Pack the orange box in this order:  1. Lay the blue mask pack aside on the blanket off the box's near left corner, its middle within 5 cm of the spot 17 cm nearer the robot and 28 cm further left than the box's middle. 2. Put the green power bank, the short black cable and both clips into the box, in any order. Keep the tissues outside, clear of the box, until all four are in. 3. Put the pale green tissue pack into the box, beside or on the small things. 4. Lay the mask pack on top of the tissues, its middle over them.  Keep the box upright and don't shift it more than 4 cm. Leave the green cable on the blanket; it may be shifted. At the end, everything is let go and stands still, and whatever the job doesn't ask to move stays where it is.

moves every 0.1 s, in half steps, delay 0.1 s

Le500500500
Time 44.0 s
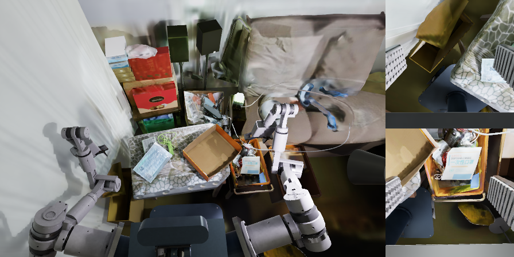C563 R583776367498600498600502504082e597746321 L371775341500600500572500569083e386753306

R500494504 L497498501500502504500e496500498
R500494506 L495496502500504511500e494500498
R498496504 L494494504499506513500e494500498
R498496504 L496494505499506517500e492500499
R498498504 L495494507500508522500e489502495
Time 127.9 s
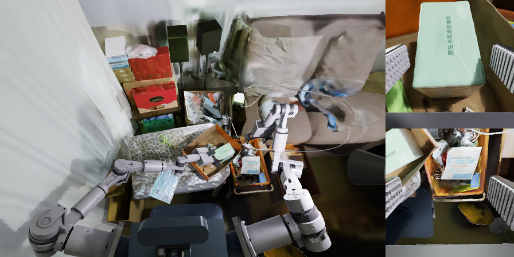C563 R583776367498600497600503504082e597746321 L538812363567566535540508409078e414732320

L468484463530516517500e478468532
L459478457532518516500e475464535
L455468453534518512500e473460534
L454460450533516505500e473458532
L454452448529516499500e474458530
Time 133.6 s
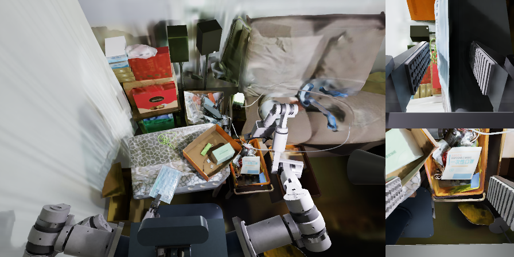C563 R583776367498600497600503504082e597746321 L446836307537514592495599487040e384769265

L500500500500500500491
L500500500500500500491
L500500500500500500491
L500500500500500500491
L500500500500500500491
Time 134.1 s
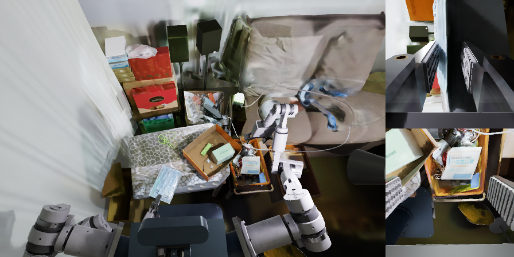C563 R583776367498600497600503504082e597746321 L446836306537515592495599486022e384769265

L500500500500500500491
L500500500500500500491
L500500500500500500494
L500500500500500500494
L500500500500500500495
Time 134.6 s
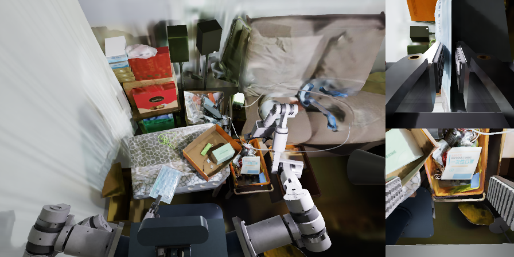C563 R583776367498600497600503504082e597746321 L447836306537514592495599487009e384769265

L500500500500500500495
L499500502500500500495
L500500500500500500495
L500492500503500499506
L500482500506500496500
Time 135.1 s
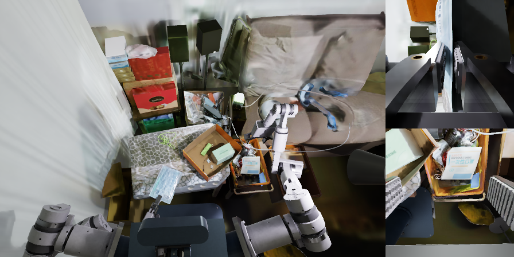C563 R583776367498600497600503504082e597746321 L447836306538514592495599487008e384769265

L500480500508500497500
L500480500507500499500
L503480499505500498500
L500480500508500497506
L500490500e496502490
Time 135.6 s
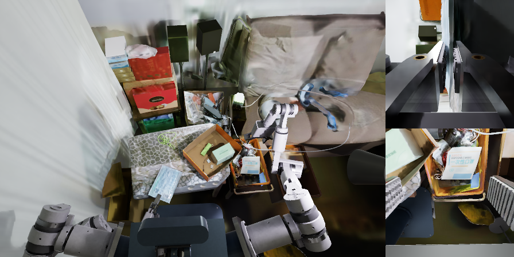C563 R583776367498600497600503504082e597746321 L446830307537506593498600495006e384769264

hold
hold
hold
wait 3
L516482513501506498500e493496523
L555436540508520490500e480484574
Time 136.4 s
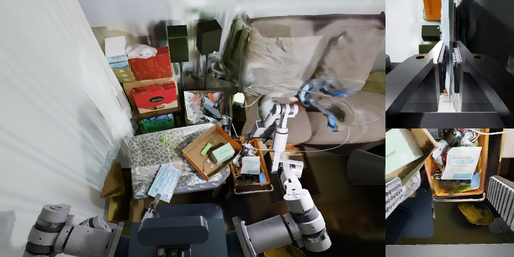C563 R583776367498600497600503504082e597746321 L448828307539505592499600495006e383768267

L579388559513528484500e476474605
L562396550514522486500e478472588
L524450525508510492500e493486538
L501492507
hold
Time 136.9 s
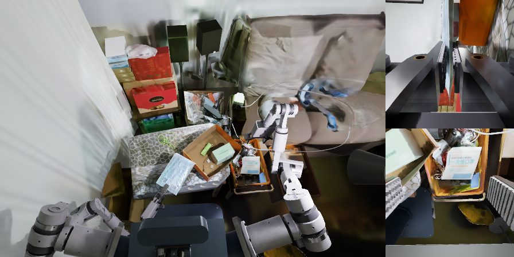C563 R583776367498600497600503504082e597746321 L460810316552493585507600503006e382763283

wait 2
L531492530502498501500e520496515
L607466601505496504500e562482554
L690422657505498504500e607458590
L732380660503504499500e630438600
L720366622500510496500e619432584
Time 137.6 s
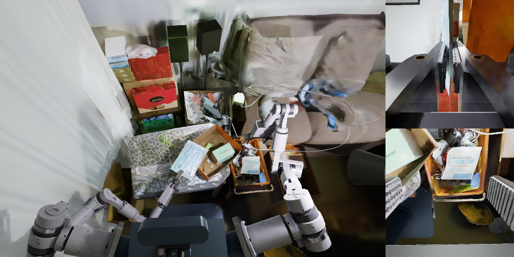C563 R583776367498600497600503504082e597746321 L493798344552495585503600504006e395758294

L648400566497508497500e579450550
L557452524e534478518
L512488503
hold
hold
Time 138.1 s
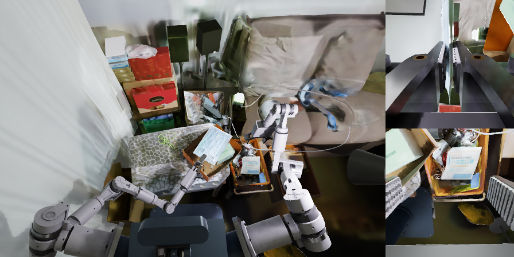C563 R583776367498600497600503504082e597746321 L513784352556495583506600503006e410748305

hold
L520524498496510505500e511488511
L558580496485528515500e529462538
L563616505477536525500e543440553
L537590511484526524500e533448544
L511532509495510511500e514476519
L503502503
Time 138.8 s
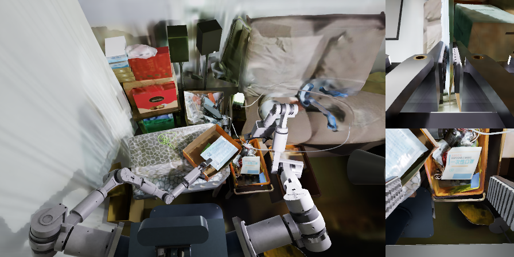C563 R583776367498600497600503504082e597746321 L523805353571515569489599489006e415740312

hold
hold
hold
L504500502489500511528
L505502504480500522528
L504496510477500523521
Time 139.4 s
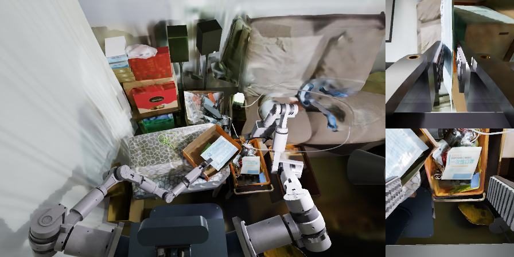C563 R583776367498600497600503504082e597746321 L524805353569527567481596481029e415735316

L508492512477500523505
L505496509477500523500e499452534
L504494506477500523500e505450530
L496494498486498512500
L491492490
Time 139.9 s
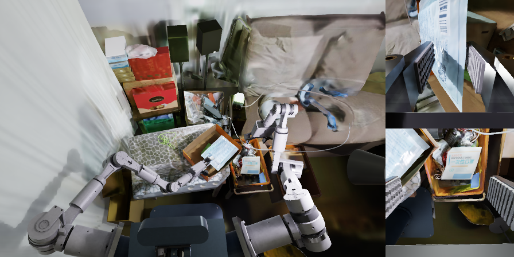C563 R583776367498600497600503504082e597746321 L525805354561552560463586464033e415724325

L485500485
L483502484
L489502491
L492500492
L489498489
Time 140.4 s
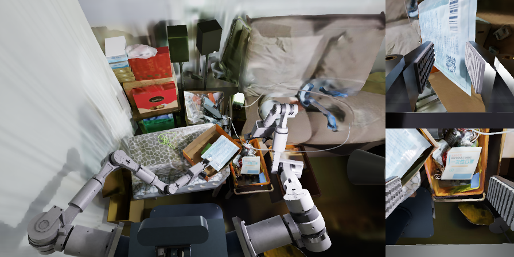C563 R583776367498600497600503504082e597746321 L522805350561552559463585463033e413724326

L489500489e484512498
L490494492e480510500
L489488491
L489484489
L489484489
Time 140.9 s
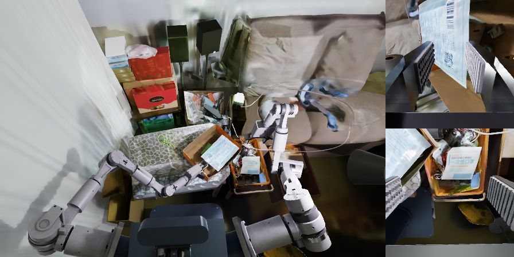C563 R583776367498600497600503504082e597746321 L518803347561552559463585463033e410724327

L489484489
L489482489
L493490495
hold
hold
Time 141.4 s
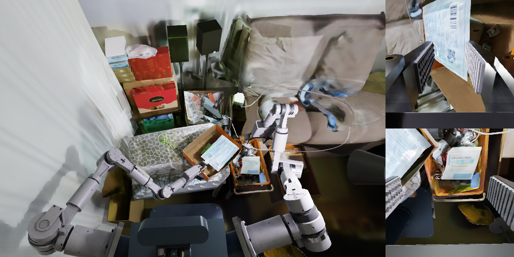C563 R583776367498600497600503504082e597746321 L516800345561552559463585463033e408723328

hold
hold
hold
hold
hold
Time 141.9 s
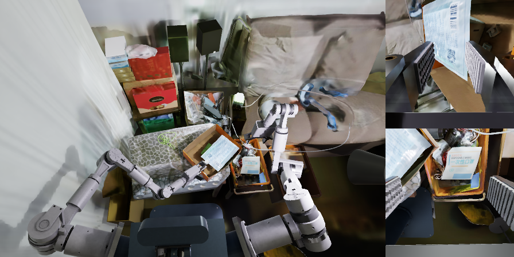C563 R583776367498600497600503504082e597746321 L516800345561552559463585463033e408723328

hold
hold
hold
hold
hold
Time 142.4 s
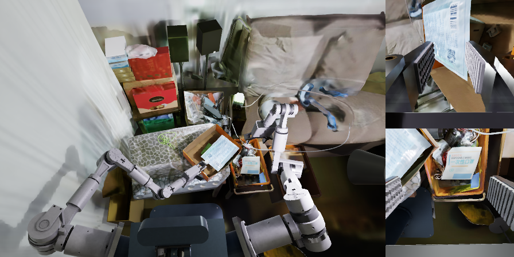C563 R583776367498600497600503504082e597746321 L516800345561552559463585463033e408723328

hold
hold
hold
hold
hold
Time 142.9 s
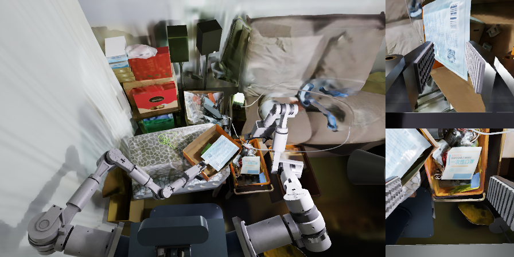C563 R583776367498600497600503504082e597746321 L516800345561552559463585463033e408723328

done
